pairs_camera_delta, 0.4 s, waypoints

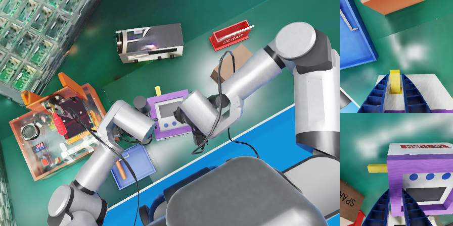R 70 -9 980, -5 -2 100, -97 22 -4, 22. L -89 61 1021, 5 15 99, -22 -96 16, 25. Camera 1071, 0 -16 -99

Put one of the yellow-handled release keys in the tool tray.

R: position x=+0 y=+0 z=+0 grip=-22 | L: position x=+0 y=+1 z=+1 grip=-25
